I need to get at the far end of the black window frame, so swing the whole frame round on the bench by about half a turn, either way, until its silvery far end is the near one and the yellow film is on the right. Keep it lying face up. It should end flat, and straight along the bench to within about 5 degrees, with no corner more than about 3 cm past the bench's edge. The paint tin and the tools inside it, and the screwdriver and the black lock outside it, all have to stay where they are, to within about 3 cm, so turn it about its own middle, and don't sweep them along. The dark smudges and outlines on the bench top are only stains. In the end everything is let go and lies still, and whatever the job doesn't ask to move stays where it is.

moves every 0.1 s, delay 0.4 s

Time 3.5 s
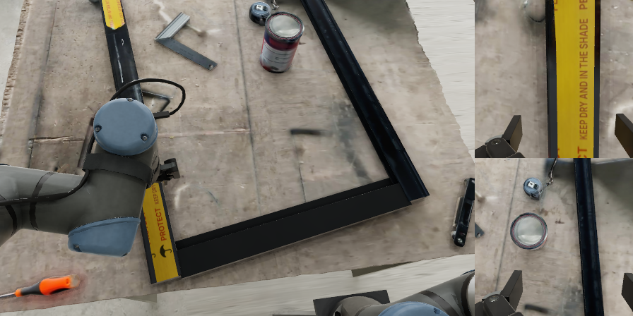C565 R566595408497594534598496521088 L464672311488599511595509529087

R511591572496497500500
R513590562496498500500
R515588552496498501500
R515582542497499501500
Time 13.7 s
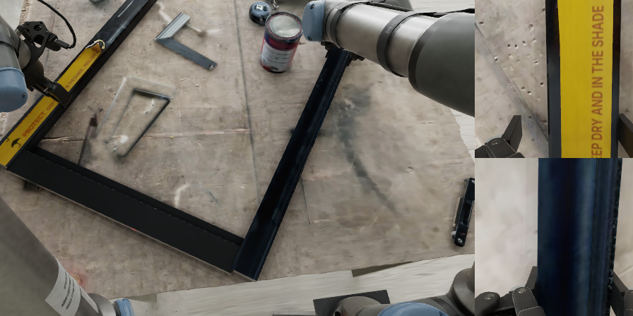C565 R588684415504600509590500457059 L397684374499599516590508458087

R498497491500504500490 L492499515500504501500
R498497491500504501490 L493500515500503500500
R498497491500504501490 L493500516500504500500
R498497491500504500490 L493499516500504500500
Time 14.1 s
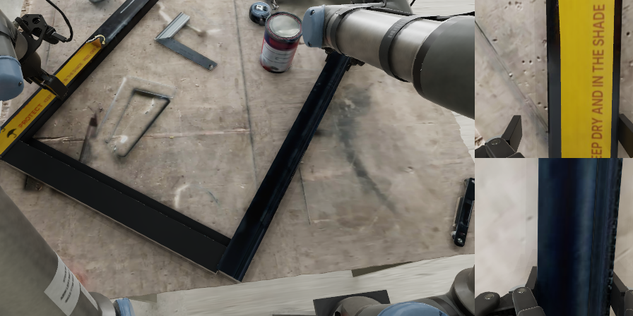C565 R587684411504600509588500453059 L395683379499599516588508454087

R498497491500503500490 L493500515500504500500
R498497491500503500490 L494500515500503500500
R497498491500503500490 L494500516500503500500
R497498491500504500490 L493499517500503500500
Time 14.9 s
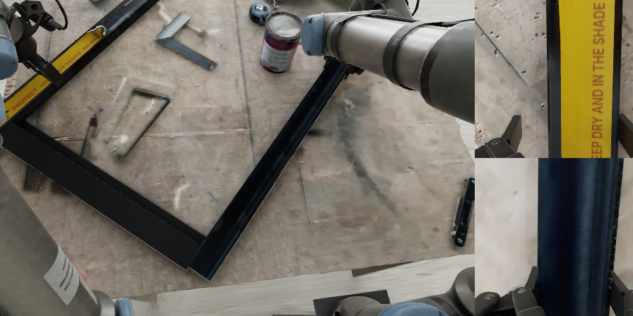C565 R585684404504600506583500445059 L390684390501599516584508446087

R497497491500504501490 L495500516500504500500
R496497492500504500490 L495500516500504500500
R496497492500504500490 L495499516500503500500
R496497491500504500490 L496499516500503500500
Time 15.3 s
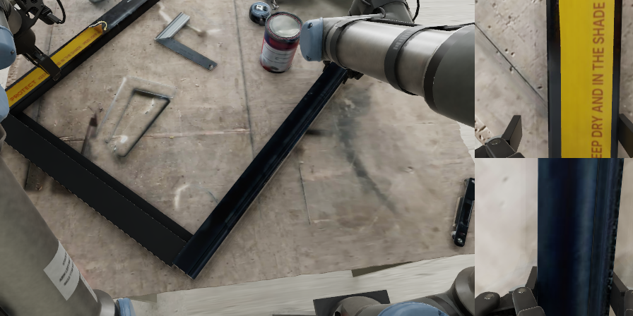C565 R584685400504600505580500441059 L389684396501599516581508442087

R497497491500503500490 L497499516500504500500
R496497491500503500490 L497500517500504500500
R496497491500503500490 L497500517500504500500
R496498491500504501490 L496500517500503500500
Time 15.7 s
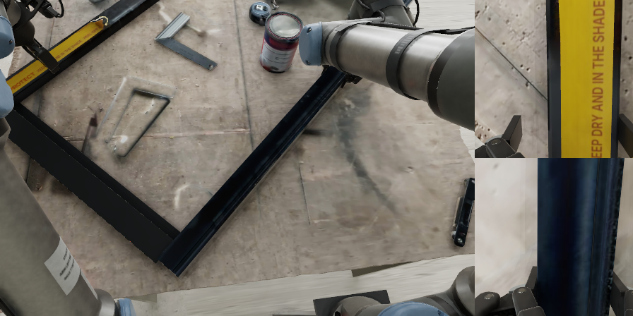C565 R583684397504600504577500437059 L387684402502599516578508438087

R496498491500504501490 L496499516500504500500
R495498492500504501490 L497499516500504501500
R495497492500504500490 L498499516500504500500
R495497492500504500490 L498500517500503500500
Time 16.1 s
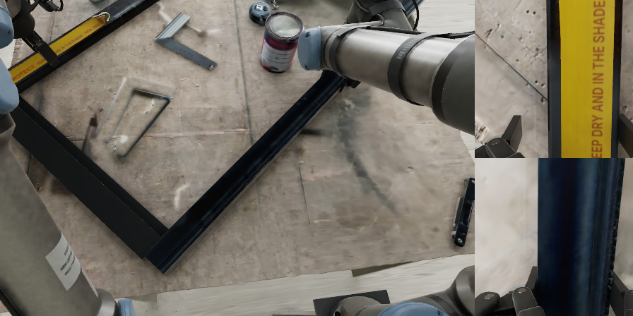C565 R581684393503600503575500434059 L386684407503599516575508435087

R495497492500504500490 L499500517501503500500
R496497492500503501490 L499500517501504500500
R496497492500503501490 L499500517500504500500
R495497491500503501490 L498500517500504500500
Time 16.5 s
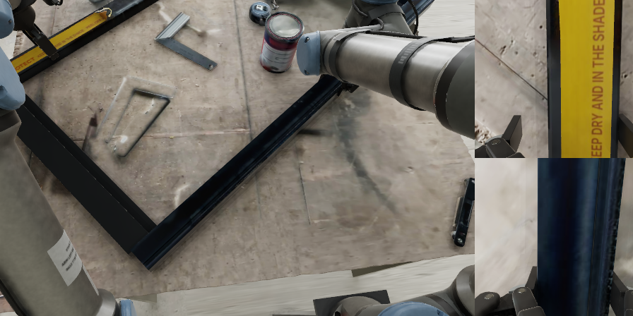C565 R579684390503600503571500430059 L385684413504599515572508431087

R495497492501504500490 L497499516500503501500
R497499495 L498495510
R499500499 L499490503
R501498501500500500529 L499486498
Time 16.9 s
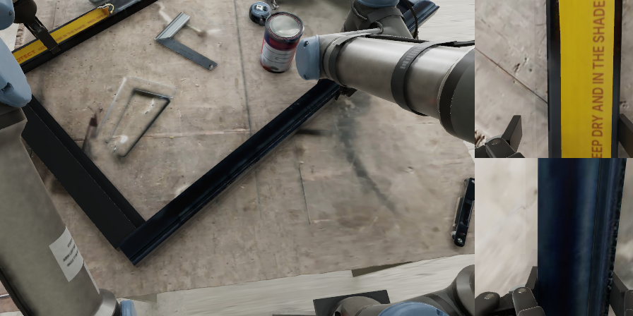C565 R578684387502600502568500427059 L385684419505599515569508428087

R500497501500500500529 L499482498
R509483508496500505529 L502468491501501500500
R517470516492500510523 L505452484502501500500
R525460522489500513510 L511446472503501501500
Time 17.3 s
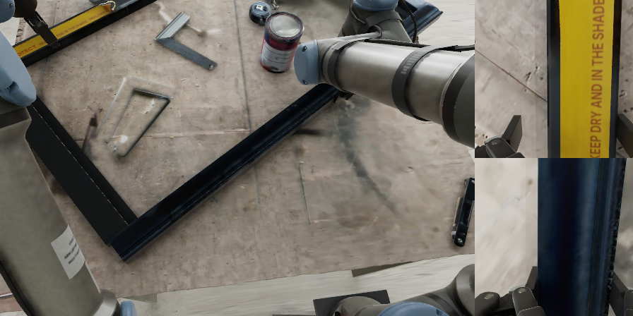C565 R577684386502600502567500425059 L385682421504599515567509427087

R524463521488500513500 L514452466503500501500
R515476513493501508500 L510471476
R506490506497501504500 L504486491
L499498500
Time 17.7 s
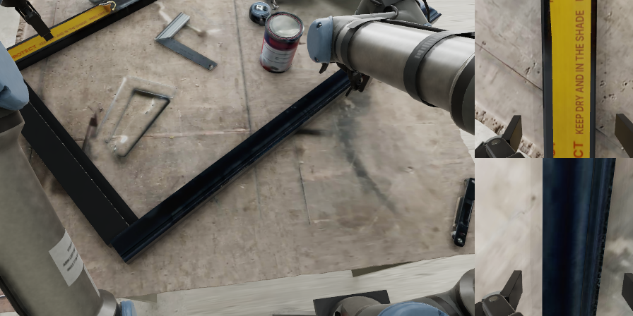C565 R582675390492599493567500425087 L387668416504598517567510426087

hold
hold
hold
hold
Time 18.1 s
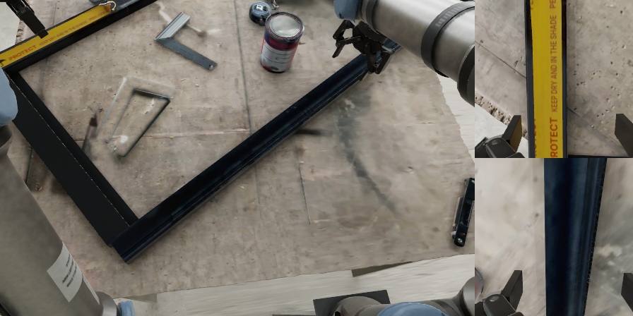C565 R586669394485598487566500425087 L389661410504598519567512426087

L511500500
L543502498
L589505493500501501500
L631507481
L659509464500501502500
L607506471
L612508457
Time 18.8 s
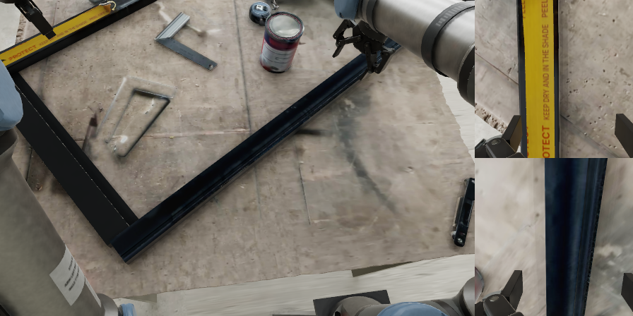C565 R586669394485598487566500425087 L403662409503598519567512426087

L626510437501500501500
L611508443
L598507434502500501500
L598509418503500500500
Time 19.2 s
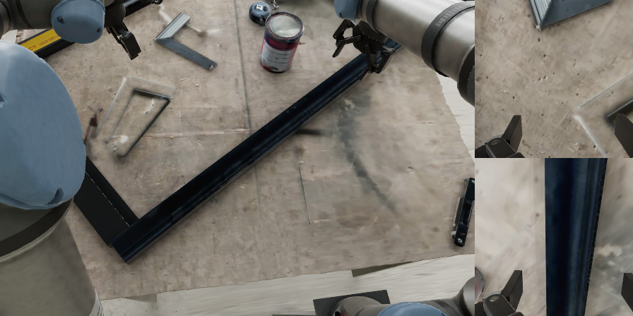C565 R586669394485598487566500425087 L447665398502598519566513426087

L587508426
L565506431
L557506429502500500500
L564508416
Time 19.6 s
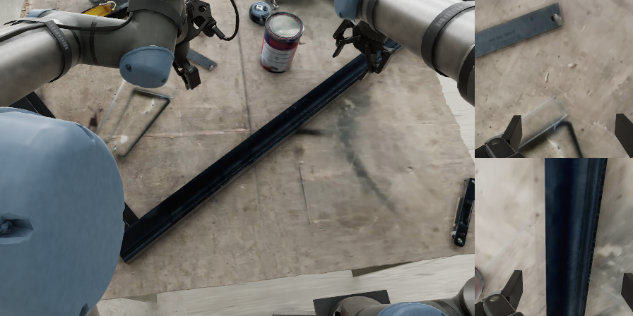C565 R586669394485598487566500425087 L492668371501598521565515426087

L536505447502501500500
L515502477
L503500494
hold
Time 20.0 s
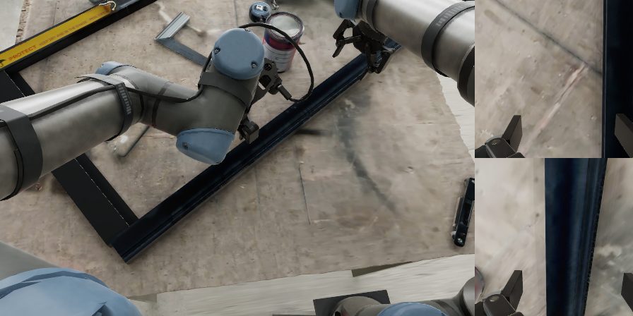C565 R586669394485598487566500425087 L515671343501597523565517426087

hold
hold
R500506499 L500501500
R500512499 L500502500
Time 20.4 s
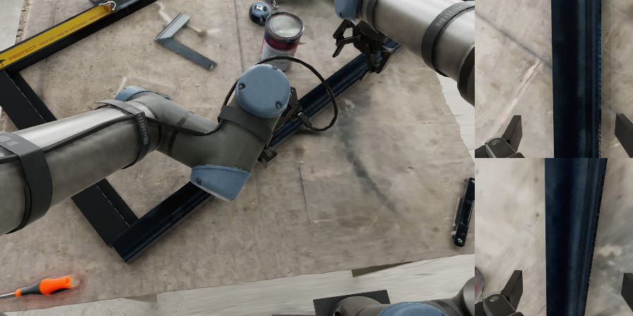C565 R586669394485598487566500425087 L519671338501597524565517426087

R501518498500499499500 L500503499501500499500
R501520498 L500504499
R501519498 L500505499
R500519498 L500508501
R500519498 L500514500
R500520499 L500518500
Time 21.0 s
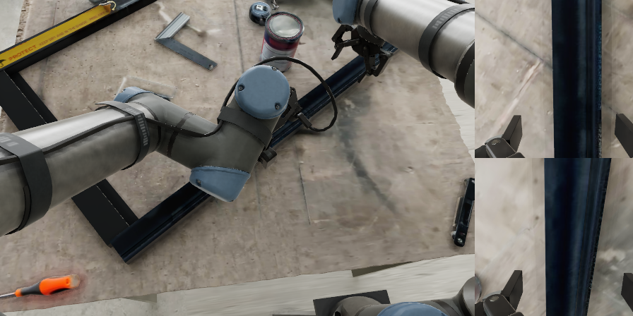C565 R586674394486598488566501425087 L519672337502597525565517426087

R500520499 L500518500
R500520499 L500518500
R500519498 L500518499
R500518498 L500517499
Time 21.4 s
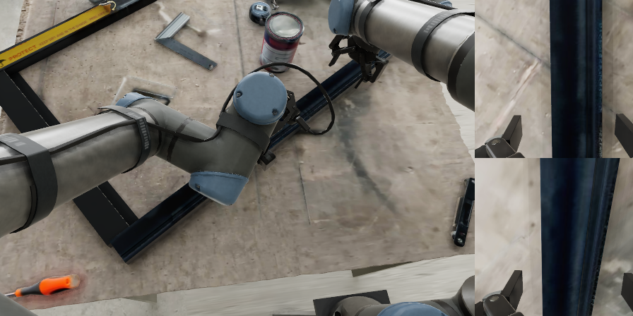C565 R586679394486598488566501425087 L519676338502597525565518426087

R500512498 L500511499
R500507498 L500505500
R500503499499500499460
R500502499499500499460 L499501501
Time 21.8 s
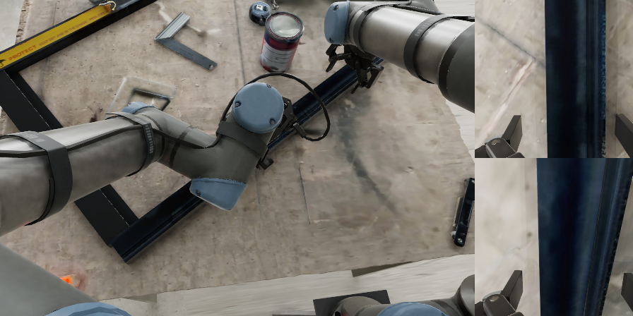C565 R586685394486598488566501425087 L519682338502597525565518426087

R500501499499500500460 L499501501
R500501499500500500460 L499501501
R500500499500500500460 L499501501
R500500500500500500460 L499501502
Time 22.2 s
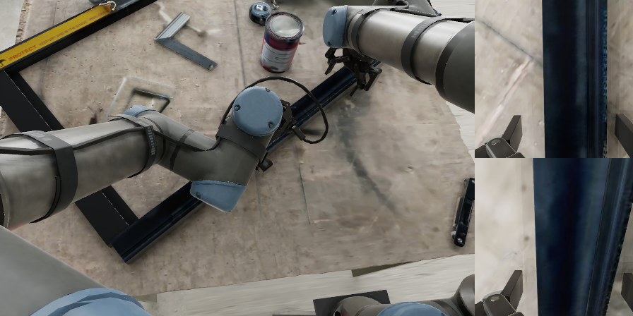C565 R586686394486598487566500425071 L519682338502597525565518426087

R500495500500500500460 L499501502
R500490500 L499501502
R499491499 L497501502
R498494499 L495501503
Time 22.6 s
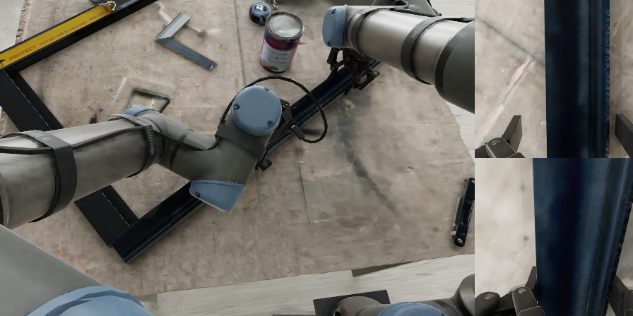C565 R586686394486598487566500425059 L518682338502597525565517426087

R495498494500503500490 L490501504499503501500
R493499489500505500490 L486501504499505501500
R491499486500507500490 L483500505500506501500
R491499486501506500490 L484500504500506500500
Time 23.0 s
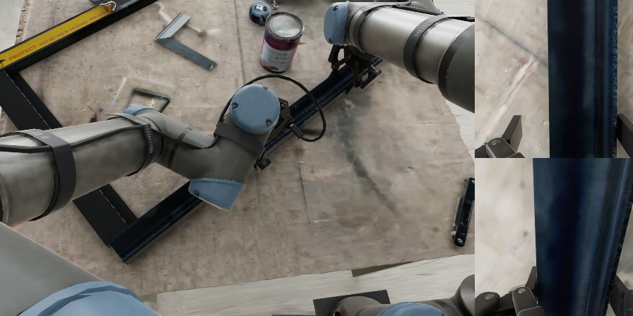C565 R586684393486598487566500425059 L517683339502597525565517426087

R491499486501506500490 L484499505500506500500
R491499486500506500490 L484499505500506500500
R492499487500506500490 L485499505500505501500
R491499487500506500490 L486499506500505501500
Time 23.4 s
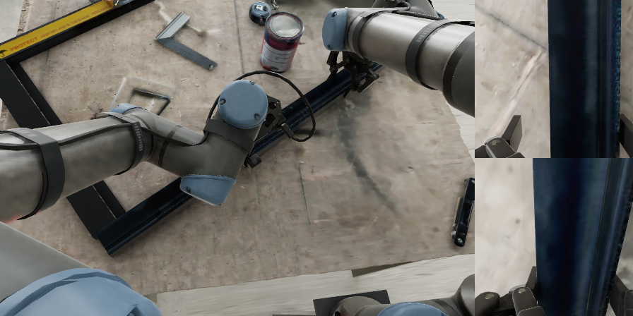C565 R583684389485598488561500421059 L512683340503597524559517422087

R491500487500506499490 L486499506500506501500
R489499487500506499490 L485499507500506500500
R489500488500506500490 L485499507500506500500
R490500487500506500490 L485499508500506501500
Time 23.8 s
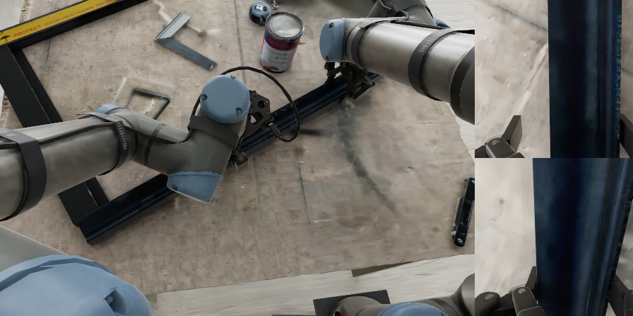C565 R581684384485598490554500416059 L507683342504597523554517417087

R489500487500506500490 L485499508500506501500
R490499488500506500490 L487499507500505501500
R490499489500506500490 L487499508500505500500
R489500490500506500490 L487499508500506500500
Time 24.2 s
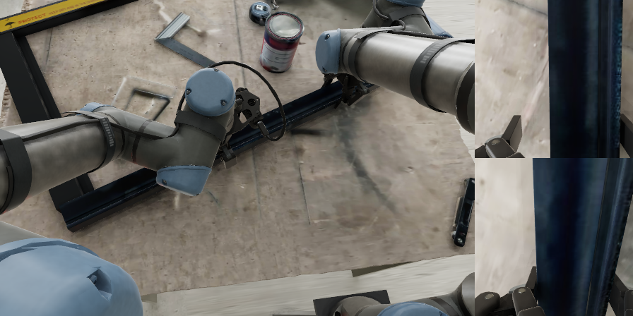C565 R577684380484598491548500412059 L501683344505597522547517413087

R487500490500506499490 L486499509500507501500
R488500490500506499490 L486499509500506501500
R488499489500506500490 L486499509500506501500
R488500489500506500490 L486500510500506500500
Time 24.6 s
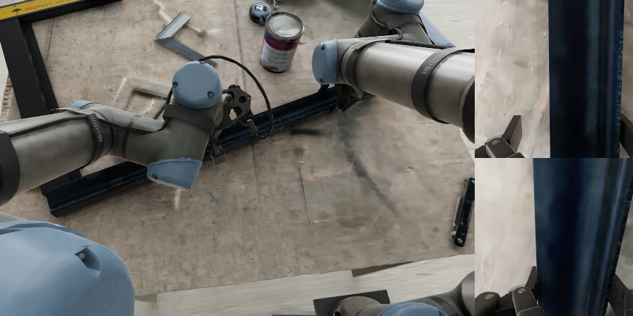C565 R573683376484598492540500409059 L496683346506598521540517410087

R489500490500505500490 L488500509500506501500
R488500491500506500490 L488499510500505501500
R488500491500506500490 L488499511500505501500
R486500491500507500490 L487500512500506500500
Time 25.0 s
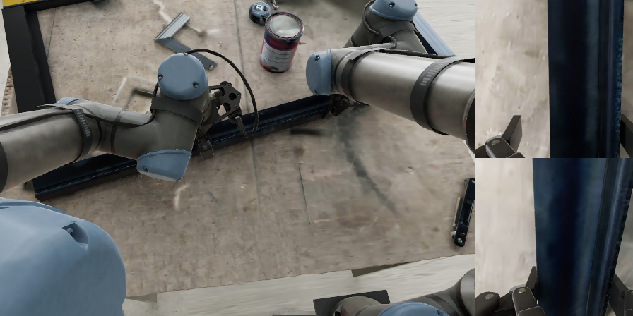C565 R569683372484598494533499406059 L491683349506598520532517407087

R486500491500506499490 L488501511500507500500
R486499490500506499490 L487500511500507500500
R486499490500506499490 L487500511500506501500
R488500492500505500490 L489500510500505501500
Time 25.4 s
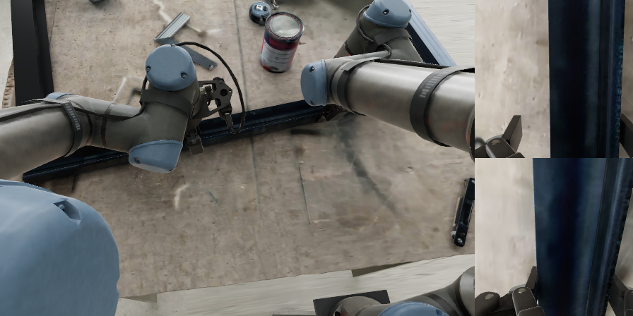C565 R565683369484599495526499403059 L487683352507598519526517405087

R487500493500505500490 L490500511500505501500
R487500494500505500490 L490500511500506501500
R485500493500506500490 L489500514501506500500
R485500494500506500490 L489500513501506500500
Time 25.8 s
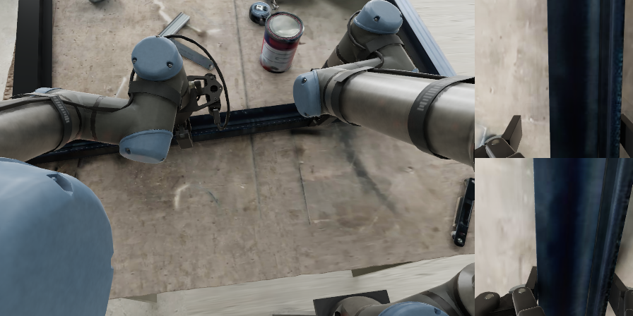C565 R560683366484599496518499402059 L482683356508598519518517403087

R485500494500507500490 L489500514500506500500
R485499494500507500490 L490500513500506501500
R488500494500506499490 L491500512500505501500
R487500495500505499490 L491500511500505501500
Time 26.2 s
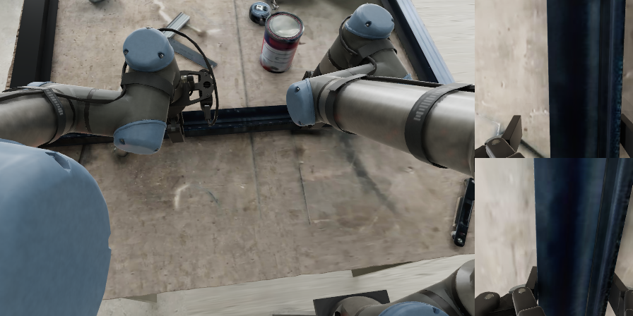C565 R555683364484599498511499401059 L478683360508598518511517402087

R486500496501505500490 L491500513500506501500
R484500496500506500490 L491501514500507501500
R484500496500506500490 L492500515500507500500
R484499497500506500490 L491500514500506500500
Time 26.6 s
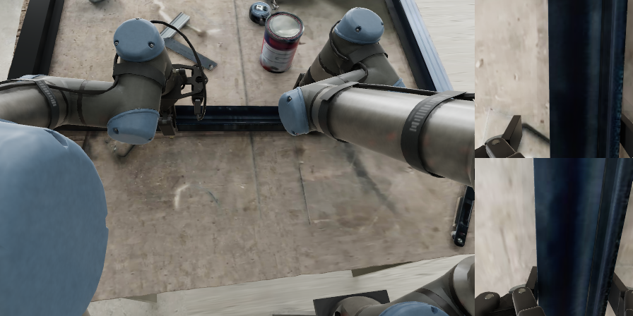C565 R550683362485599499503499400059 L475683364508598517503517402087

R484499497500506500490 L491500515500506500500
R486500497500505500490 L492501513501505501500
R485500497500505499490 L492501512500505501500
R485500497500505500490 L492500512500506501500
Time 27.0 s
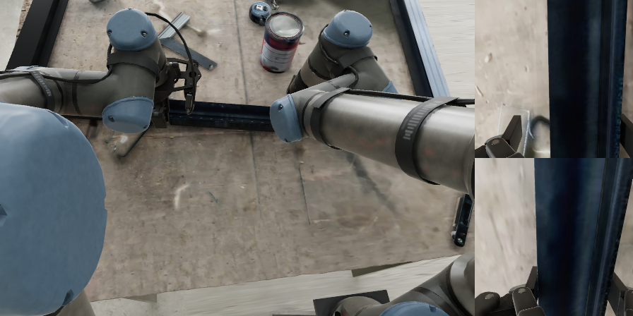C565 R545683361485599500495500400059 L471683369509598516495517402087

R483500497500506500490 L491500513500506500500
R483500497500506500490 L492500513501506500500
R482500497500506500490 L492501513501506500500
R483500497500506500490 L492500514500506501500
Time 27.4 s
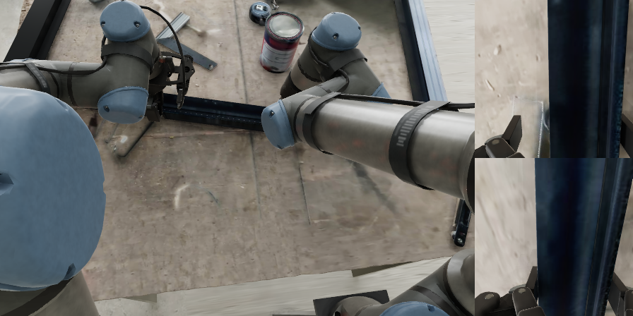C565 R539683360486599501488500401059 L468683373509598516488517402087

R484500497500506500490 L492500513500506501500
R485501497500505499490 L493500511500505501500
R486501498500505499490 L495501509500505500500
R487501498500504500490 L495501508500504500500
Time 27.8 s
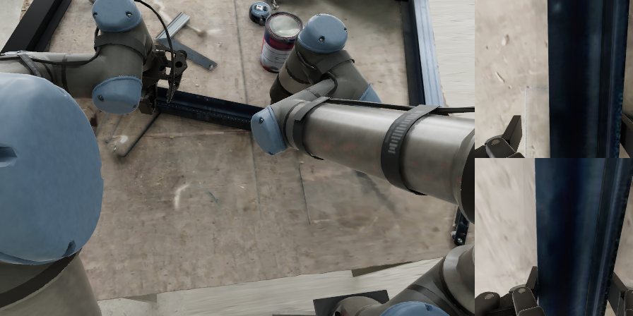C565 R534683359486599503480500402059 L464683378510598516480517404087

R488500499500504500490 L496500508500504500500
R490500499 L496500507501503500500
R490500499500503500490 L497501506500503500500
R491500499 L497501505501503500500
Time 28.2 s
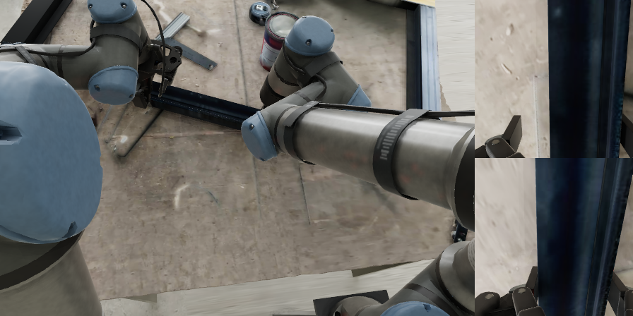C565 R529683358487599504473500404059 L462683381510598515474517405087

R491500499500503500490 L497501505
R492500500 L497501505500502500500
R493500500500502500490 L498501505
R494500500 L499501504500502500500
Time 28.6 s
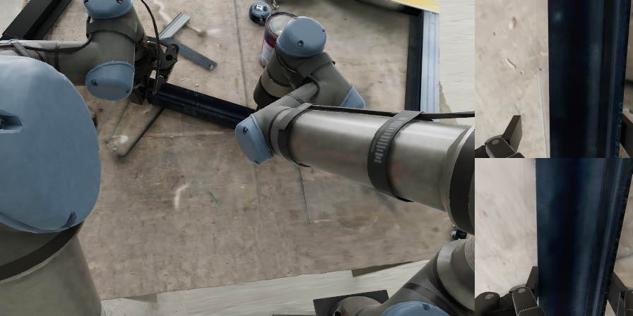C565 R526683358487599504470500405059 L460683383510598515470517406087

R494500499500502500490 L499500503
R493500500 L499500503500502500500
R494500500 L499500503
R495501500 L499501503500502500500
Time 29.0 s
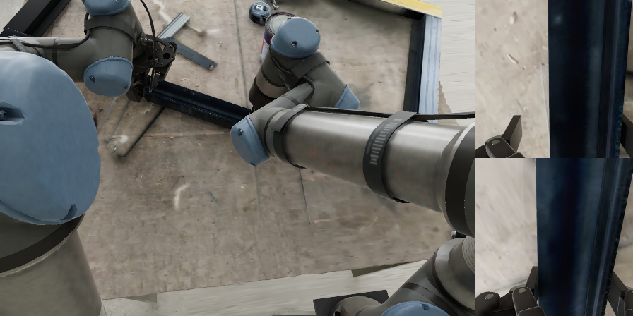C565 R524683358487599504467500405059 L459683384510598515468517407087

R496501499500501500490 L499501503
R496500500 L499501504
R496500500 L499500504
R496500500 L499500503500501500500
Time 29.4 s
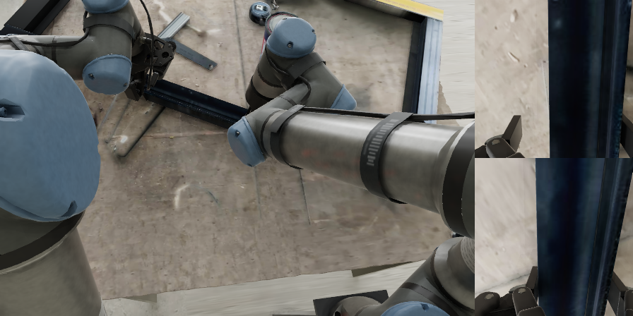C565 R522682358487599505466500406059 L459683385510598514467517407087

R495500499500501500490 L499500502
R495500499 L499500503500502500500
R496500499 L500500502
R498501500
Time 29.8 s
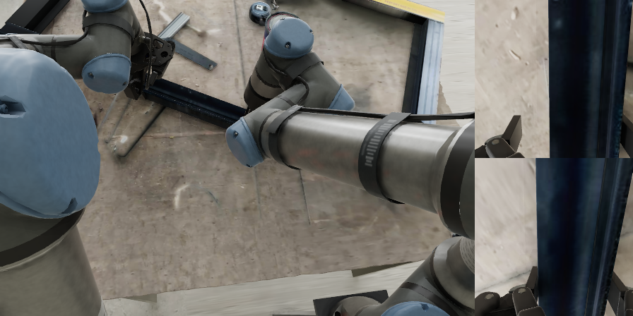C565 R521683358487599505465500406059 L458683386510598514466517408087

R499503500
R499502500
R499503500500500500529
R499503500500500500529
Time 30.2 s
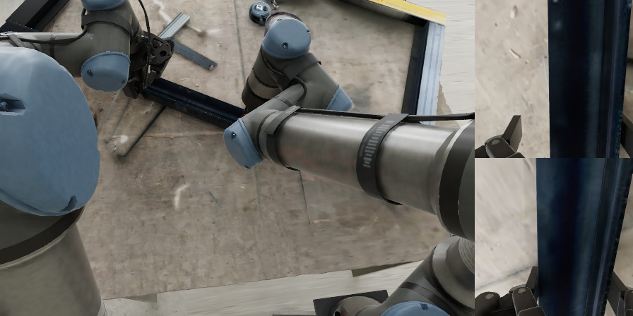C565 R520682357488599505464500407059 L458683386510598514464517408087

R499503500500500500529
R500502499500500500523
R500502499499500500510
R500502498
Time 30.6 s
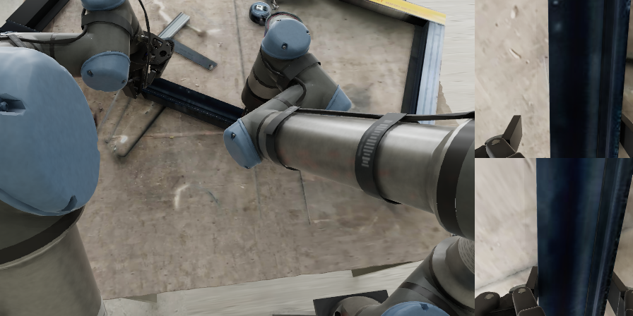C565 R520683358487599505464500407065 L458683386510598514464517408087

R501502499
hold
hold
hold
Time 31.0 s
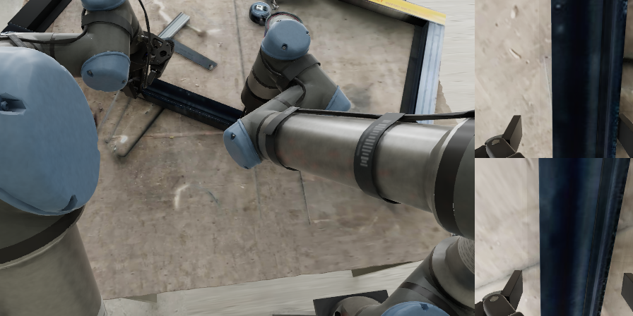C565 R520683358487599505464500407087 L458683387510598514464517408087

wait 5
R499500497496500502500 L498504497496500503500
R498500495491500503500 L496507493492500506500
R497498495488501505500 L495510489489500508500
R497498496488501505500 L496510489489500508500
R498499498492501503500 L498507493493500505500
R499499500497500501500 L499503497497500503500
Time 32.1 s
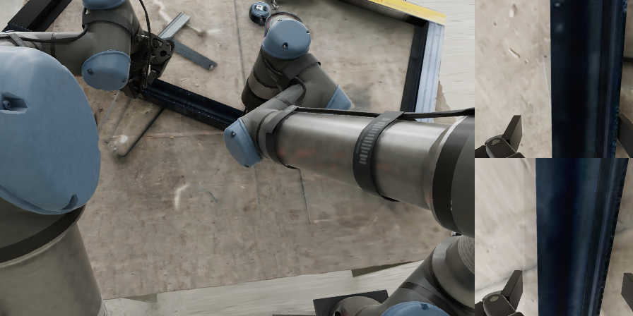C565 R520684357485599499464494407087 L457684386507599510464512408087

R499499500 L500500499500500500460
L500500499500500500460
R499499499 L501499499500500500460
R500499499 L500499499500500500460
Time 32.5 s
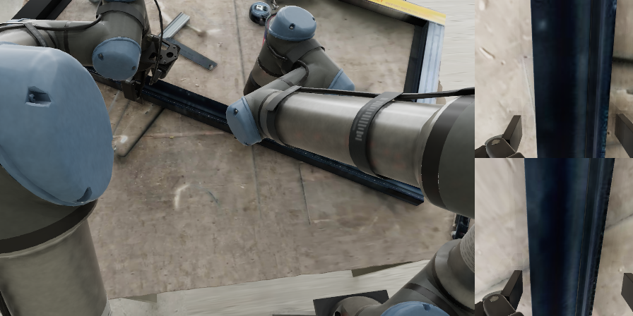C565 R519683355481598489463482409087 L456687383500600501463500407087

R499499498 L500498499500500500460
R499499498 L500498499500500500460
R499499498 L500493499500500500460
L500488499
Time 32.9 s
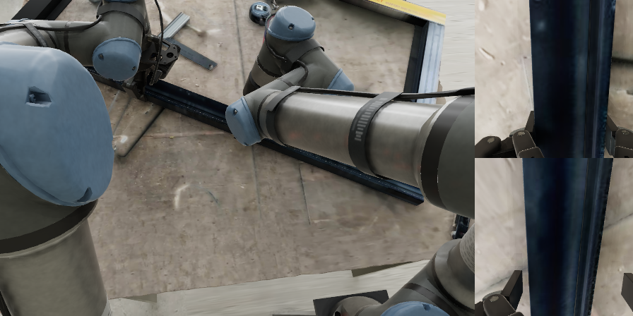C565 R519683355481598489463483409087 L456687383500600501463500407059

R498499498 L499488501
R497499497 L498492503501501501490
R493498497499503501500 L494495508501503501490
R490497498498505502500 L491497511501505502490
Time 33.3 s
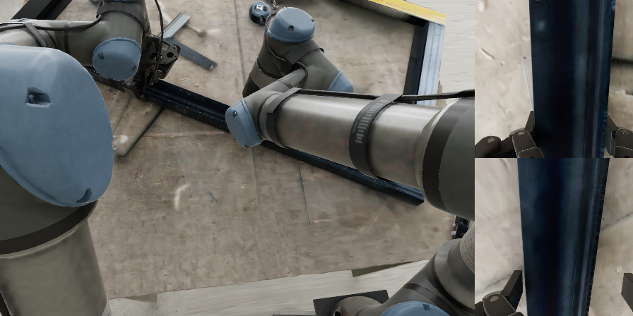C565 R519684354481598489463483409087 L456686382500600500463500407059

R487497498497506502500 L489497514501506502490
R486499497497505501500 L489498514501506502490
R487499498497505501500 L488498514501506502490
R487499498496506501500 L488498514502506502490
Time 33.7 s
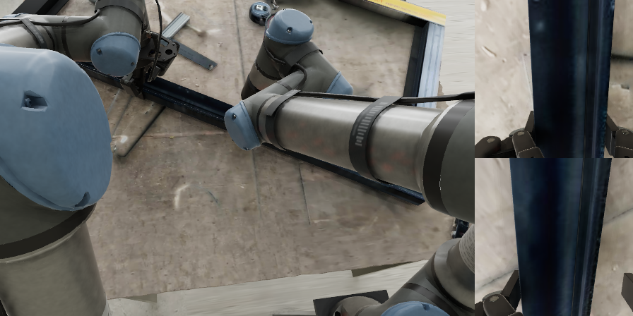C565 R517683354480597489461481410088 L455684384499600500460500408059

R488498498497505502500 L489498513502505502490
R487498498497505502500 L490498513502505501490
R487498499498505502500 L491498515501505501490
R487499498497506501500 L491498515501505502490
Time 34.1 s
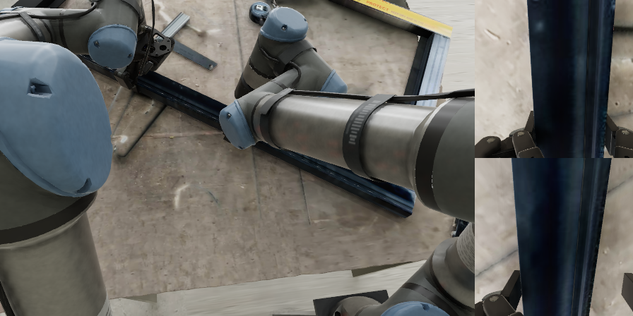C565 R512683353478596486455477414087 L451684389496600501453500411059

R487499499497506502500 L491497516501505502490
R486499498497505502500 L490498515502505502490
R486499498497505502500 L490498516502506501490
R487498499497505501500 L491498514502505502490
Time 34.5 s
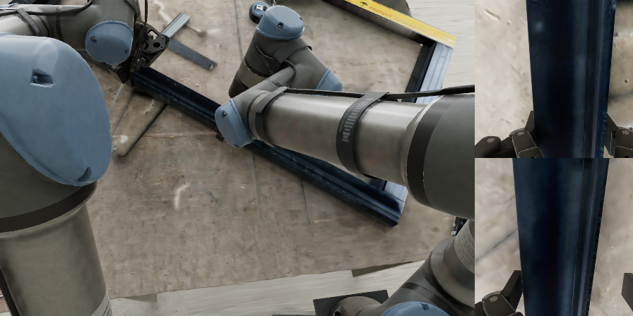C565 R508682353475596485450474418088 L448684394495600503448500415059

R487498499497505502500 L491497515502505502490
R486498499497505502500 L491497515502505502490
R485499498497506503500 L491498516502506501490
R484498498497506502500 L491497516502506501490
